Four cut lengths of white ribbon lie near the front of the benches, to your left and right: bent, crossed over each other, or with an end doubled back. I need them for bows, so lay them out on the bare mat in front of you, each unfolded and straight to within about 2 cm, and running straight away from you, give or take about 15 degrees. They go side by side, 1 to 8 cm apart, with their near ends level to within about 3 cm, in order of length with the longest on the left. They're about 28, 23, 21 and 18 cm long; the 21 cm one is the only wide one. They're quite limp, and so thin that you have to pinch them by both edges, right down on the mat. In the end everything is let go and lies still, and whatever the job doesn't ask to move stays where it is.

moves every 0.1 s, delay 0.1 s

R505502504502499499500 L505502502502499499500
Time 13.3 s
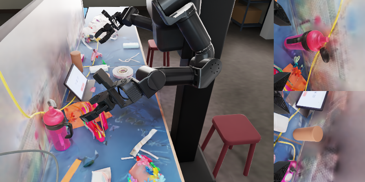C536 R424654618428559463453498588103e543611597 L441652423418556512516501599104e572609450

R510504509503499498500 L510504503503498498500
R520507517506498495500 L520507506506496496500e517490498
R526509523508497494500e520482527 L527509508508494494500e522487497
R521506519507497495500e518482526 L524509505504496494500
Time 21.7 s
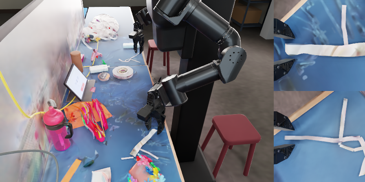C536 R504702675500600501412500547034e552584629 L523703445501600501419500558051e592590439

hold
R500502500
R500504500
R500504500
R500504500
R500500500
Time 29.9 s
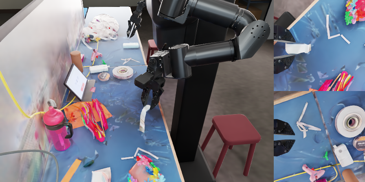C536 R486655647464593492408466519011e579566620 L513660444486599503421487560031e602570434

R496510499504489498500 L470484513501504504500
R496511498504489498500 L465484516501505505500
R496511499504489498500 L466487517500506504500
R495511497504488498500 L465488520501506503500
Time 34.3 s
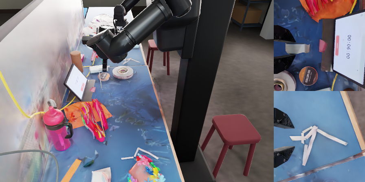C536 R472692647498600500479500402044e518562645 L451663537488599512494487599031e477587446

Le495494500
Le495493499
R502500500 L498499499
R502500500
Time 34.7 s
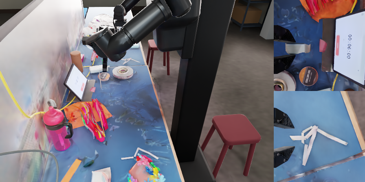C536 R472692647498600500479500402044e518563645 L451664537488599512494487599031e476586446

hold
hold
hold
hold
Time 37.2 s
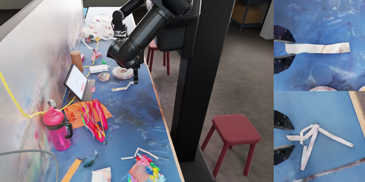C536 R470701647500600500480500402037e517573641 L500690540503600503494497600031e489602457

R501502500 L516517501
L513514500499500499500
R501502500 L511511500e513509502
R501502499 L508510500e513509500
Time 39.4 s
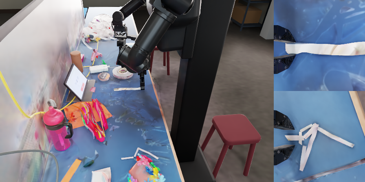C536 R470702647500600500480500402037e517574641 L510701541505600501495499600031e499608460

R501504499
R500504500
R499504500499501500500
R500500500500500500500
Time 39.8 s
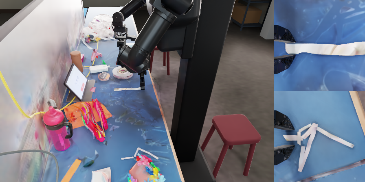C536 R471703647500600500480500402037e517575640 L510701541505600501495499600031e499608460

hold
R501499500
R501498500
hold
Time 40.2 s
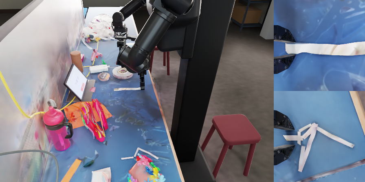C536 R471703647500600500480500402037e517575640 L510701541505600501495499600031e499608460

R498499501
R498498501
R498497501
R499498501500500501483
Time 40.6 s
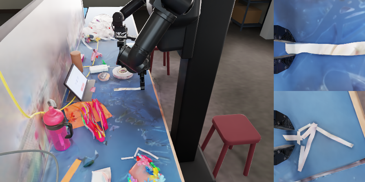C536 R471703647500600500480500402037e517575640 L510701541505600501495499600031e499608460

R499499501500500501483
R500501500500500500487
R499501500499500500495
R499501499499501500479
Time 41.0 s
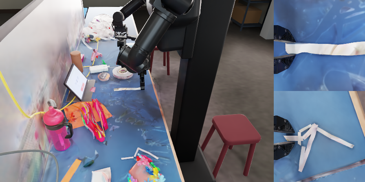C536 R471702647499600500481500402021e517575641 L510701541505600501495499600031e499608460

R501501499500501500480
R501501499500500500487
R501501497
R501501497
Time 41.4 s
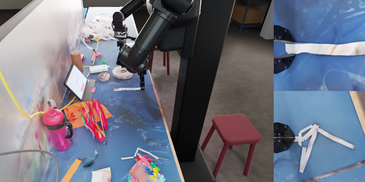C536 R471702648499600500480500402000e517575641 L510701541505600501495499600031e499608460

R501501497
R501501497
R501501497
R501501497
R501501497
R501501497
R501501497
R501501497
R501501498
R501501498
R501499498
R501498498
R501498498500500500523
R500499501501500500523
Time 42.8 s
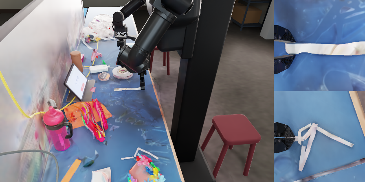C536 R471702647500600499480499402002e517574641 L510701541505600501495499600031e499608460

R499499502500500500520
R499499501500500500508
hold
hold
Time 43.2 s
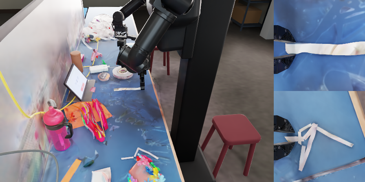C536 R471702647500600500480499402023e517574641 L510701541505600501495499600031e499608460

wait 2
R500500499
R501500498
R501502498
R500503500
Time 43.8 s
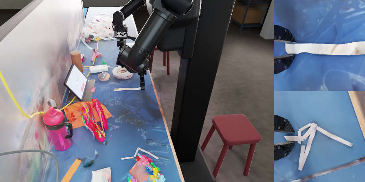C536 R471702647500600500480500402023e517574641 L510701541505600501495499600031e499608460

R500503500
R500503499
R500502499
R500502499
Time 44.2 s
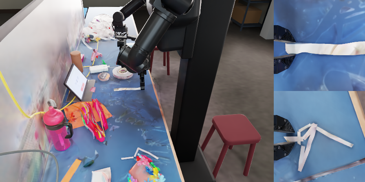C536 R471703647500600500480500402023e517575641 L510701541505600501495499600031e499608460

R501501499
R501501499
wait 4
R501501499500500500494
R501502499500500500494
R501502499500501500488
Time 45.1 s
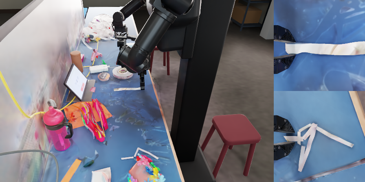C536 R471703647500600500480500402021e517575640 L510701541505600501495499600031e499608460

R500502498499501500490
R501502497499500500492
R501502496
R501502496
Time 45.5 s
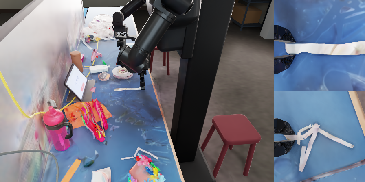C536 R471702648500600500480500402013e517575640 L510701541505600501495499600031e499608460

R501502496
R501502495
R501502495
R501502495
R501502495
R501502495
R501502495
R501502495
R501502495
R501502495
R501502495
R501502495
R501502495
R501502495
R501502495
R501499495
R501497495
R501493497
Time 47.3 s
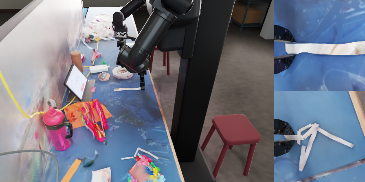C536 R471702647500600500480500402011e517574641 L510701541505600501495499600031e499608460

R499489502
R498492502
R499497502
hold
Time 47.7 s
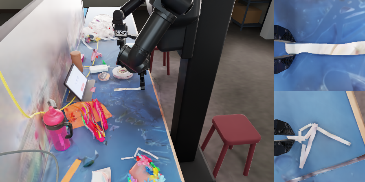C536 R471700646500600499480499402010e518572642 L510701541505600501495499600031e499608460

hold
hold
R499498501500502500500 L500500500500500500516
R499497501500503500500 L500499500500500500516
R500496502501504500505 L499495500500500500514
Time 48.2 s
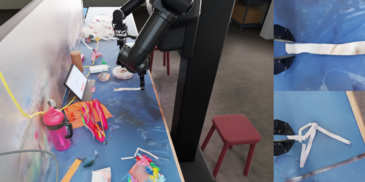C536 R471699646500600499478499402010e518572642 L510701541505600501495499600038e499608460

R501496501501505500505 L498491500500500500506
R501494500500507500510 L497484495502500500500
R501493500500508500508 L497479490503500501500
R501493501501510500511 L497478480505501501500e500496463
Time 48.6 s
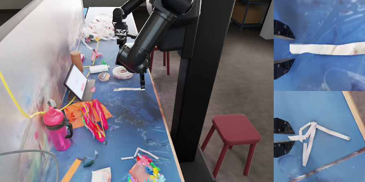C536 R471697646500600500470500405016e519571643 L510697540505600502495498600047e498607457

R502494499501511499508 L499477474508501502500e502494453
R503496500500507499505 L499486477505500501500
R502498499500508500505 L501488475506500501500
R504499499501512499500 L501486472509501502500
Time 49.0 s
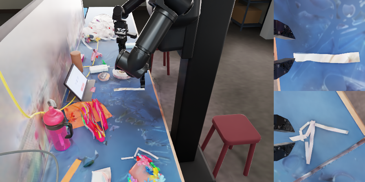C536 R472695646500600501458501409025e521569643 L509689532503599511496489599047e498605442

R505499498501511499500 L503488466507501501500
R505501497500511500500 L503490466506501501500
R505501497501513499500 L503489465507502502500
R506501498501512499500 L503491465506501502500
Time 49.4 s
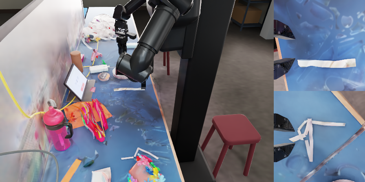C536 R473695646501600502444503417028e524570643 L510684521501597523498477597047e501598424

R505501497501512500500 L502492464505501502500
R506501498501513499500 L503493463505503502500
R507502496501512499500 L502494465503502502500e523474464
R505501497501512500500 L501496465502502502500e524474468
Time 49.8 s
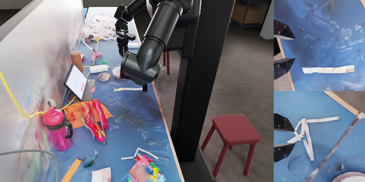C536 R475695646503600504430505429028e528571642 L512681507499595531502469595047e508588408

R506501496501513500500 L504496464502503501500
R505501497501512499500 L503498466501503501500
R506501496501512499500 L500499466500503502500
R505500497501513500500 L502499464500504502500
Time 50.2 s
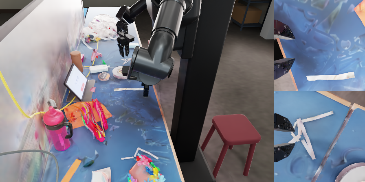C536 R476695645504600506419507442028e533573641 L513679495499594535507466594047e516578397

R505501496500512500500 L502500467499504501500
R505501497501512500500 L501500466499504502500
R505501497502513500500 L501499465500504502500e527476486
R505501496501512500500 L502500467499503501500
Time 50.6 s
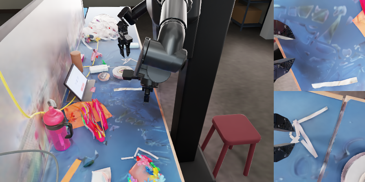C536 R478695645505600508411508455028e537576639 L514679484499594535514466593047e523569391

R505501496501512500500 L501500467499503502500
R505500496501513500500 L503500464499504502500
R505501495501512500500 L501501465498503502500
R504501496501512501500 L501501465499503502500
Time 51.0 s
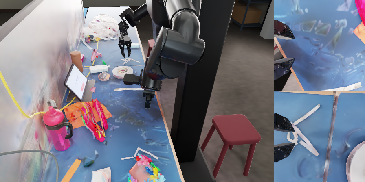C536 R480695644507599509404509474028e542579636 L516679469499594535521466592047e534559387

R504501496501513501500 L503501464499505501500
R505500497501512500500 L501501465498503501500
R505500497501512500500 L499501466498503502500
R504500497502513501500 L502502463498505502500
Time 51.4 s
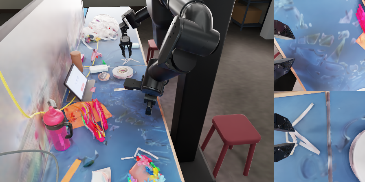C536 R482696644508599511401509491028e546582633 L517679457499594534528467590047e542552386

R504501496502511501500 L502502466498504502500
R504501495501511500500 L501503467497504502500
R504501496501513500500 L503505464495506502500
R502500496501512501500 L502505468495505501500
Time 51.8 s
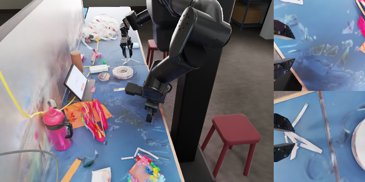C536 R484696643510599513401509508028e550586629 L518680443499595531536471589047e547548386

R503501496502512501500 L503506469494505501500
R503501496502513501500 L503509466493507502500
R503502494501511501500 L505508469493506501500e497496499
R502504495501510501500 L505509470492506500500e494498499
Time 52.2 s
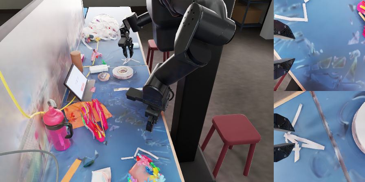C536 R485696643511598515404507526028e552589625 L519683430498597523544480587047e549546386

R502506496501511501500 L509512469491508499500
R502506495500509501500 L508512473492507499500
R502505496500507501500 L503509477494506500500
R501505497500506500500 L502508480495506500500
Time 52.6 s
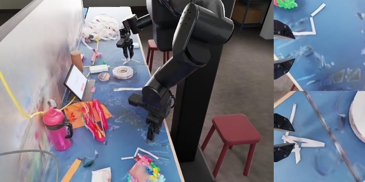C536 R485697643511598515408504538028e552593621 L521687418500599511553491584047e548546386

R501505497499505500500 L503507483495505500500
R501504497499503500500 L503506488496504500500
R501503498500503500500 L503505491497503499500
R500502498 L503504492497502499500
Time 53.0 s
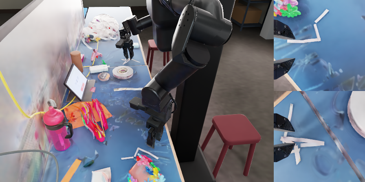C536 R486699643512598515410504544028e552594620 L521689411500600505558496581047e547546386

R501502497 L501503494498502500500
R501502497499502500500 L501503494498502500500
R501503498 L502504494498502499500
R501503498 L502504494
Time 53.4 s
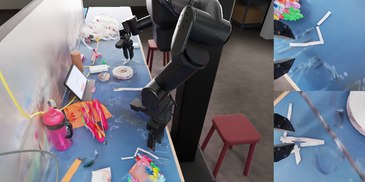C536 R485699642512598515411504545028e552595619 L522690408500600501560499580047e547547386

R501502499500502500500 L501503495499502500500
R500501498 L501502498
R500501498
R501501498
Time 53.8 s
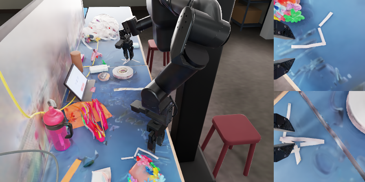C536 R485699642512598515412503547028e552596618 L522691406500600500562500579047e546547386

R501501498
R501501498
hold
hold
hold
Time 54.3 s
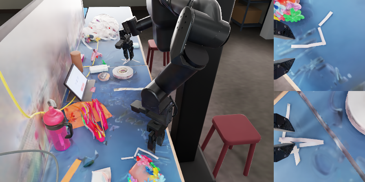C536 R486700642512598515412504547028e552596618 L522691407500600500562500579047e546547386

hold
R500502500
R499503499
R499504499
R499504499
R500505500
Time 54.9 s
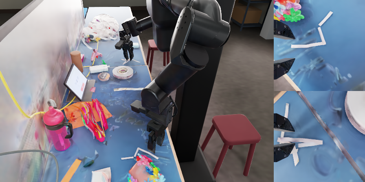C536 R486701642512598514412504547028e551596618 L522691407500600500562500579047e546547386

R499505500
R499505500
R500500500
R500500500
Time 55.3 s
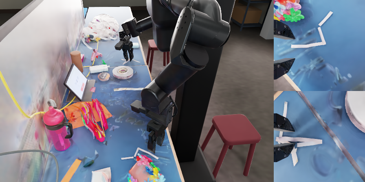C536 R485702642512598515412503548028e551597618 L522691407500600500562500579047e546547386

R500499500
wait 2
R502500499
R504500498
R508500496
R511500495
R512500495
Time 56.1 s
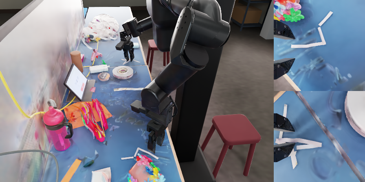C536 R487702640512598514412504547028e552596617 L522691407500600500562500579047e546547386

R512500495
R512500495
R511500495
R506496498499500501500
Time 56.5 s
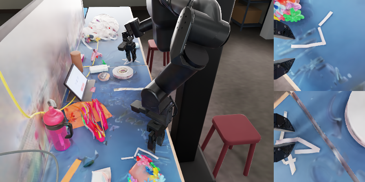C536 R491702638512598514412504547028e556595616 L522691407500600500562500579047e546547386

R501493500498500502500
R491489502496499504500
R484487501495497505500
R480490504496496504500
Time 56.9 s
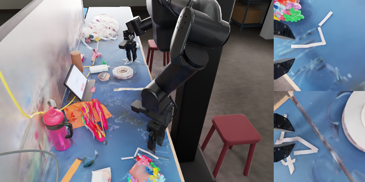C536 R491700637508599509411503546028e558594617 L522691407500600500562500579047e546547386

R481495504496496503500
R483497503497497503500
R485497504498498503500
R489498502499498502500
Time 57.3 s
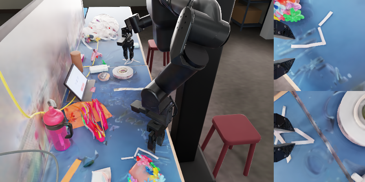C536 R484698637504600504409502542028e556593619 L522691407500600500562500579047e546547386

R491498503499498502500
R491498502
R491498503499499501500
R491498501499498502500
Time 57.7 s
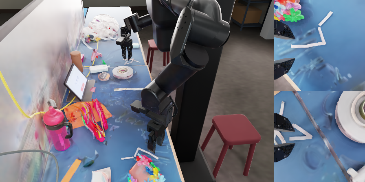C536 R481697637502600501408501540028e554593620 L522691407500600500562500579047e546547386

R492498502
R495499502
R497499502
hold
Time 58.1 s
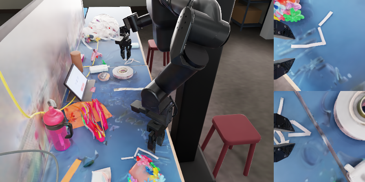C536 R479697637500600501408500538028e553593621 L522691407500600500562500579047e546547386

hold
R501503500499498500493
R503506499499498501493
R504507499500498500495
R505507498
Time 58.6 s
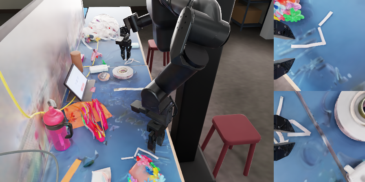C536 R479698637500600500407500537023e553593621 L522691407500600500562500579047e546547386

R503507499
R501507499500499501500
R501506499
R501506499
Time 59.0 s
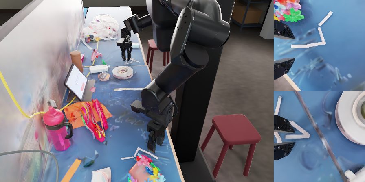C536 R480701637500600500406500535023e553593621 L522691407500600500562500579047e546547386

R500504499
hold
hold
hold
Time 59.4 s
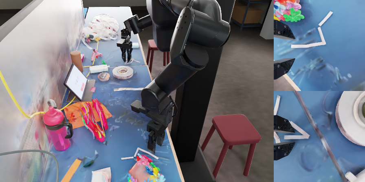C536 R480702636500600500406500535023e553594620 L522691407500600500562500579047e546547386

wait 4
R500500500500500499493
R500501500500500499493
R500501501500500500495
R500501502
R501501501500500500483
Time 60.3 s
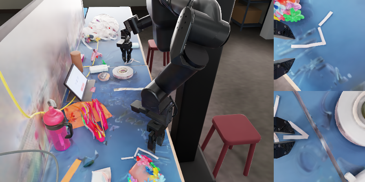C536 R480703636500600500406500535017e552594620 L522691407500600500562500579047e546547386

R501501501501500500483
R501501501501500500490
R501501500500500499492
R501501500500500499492
